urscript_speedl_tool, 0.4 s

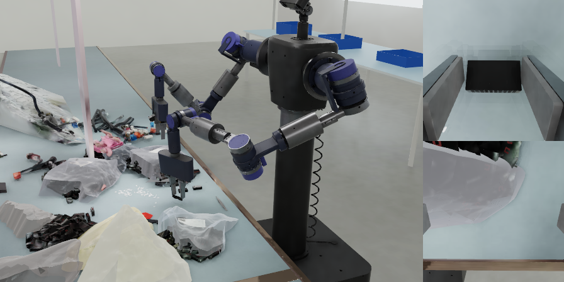R -249 760 2189, -1 100 -1, -35 0 94, 90. L -131 840 1695, 4 100 6, 78 1 -63, 39. Camera 883, 0 34 94, 100 0 0

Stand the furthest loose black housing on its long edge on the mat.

speedl(in_tool([0.000, 0.000, 0.000, 0.00, 0.00, 0.00]), a=5) # right
rq_move(1) # right
speedl(in_tool([0.000, 0.003, 0.001, -0.01, -0.14, 0.14]), a=5) # left
rq_move(154) # left
